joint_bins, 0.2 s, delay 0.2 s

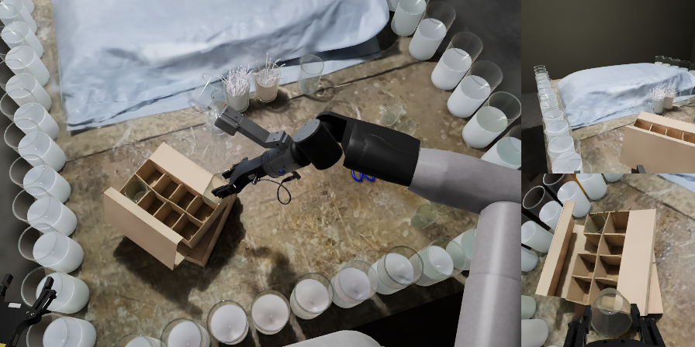R joints 83 40 -90 -91 105 44 1, 478 32 227, 18 68 -71, 72 -58 -37, 48. L joints 31 27 -56 -117 -31 30 -58, 363 427 294, 90 -36 -26, -37 -93 0, 70. Camera 119 56 1093, 38 -11 -92, -29 -96 0

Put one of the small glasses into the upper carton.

151 98 107 139 159 134 100 134 128 128 128 128 128 128 128 255
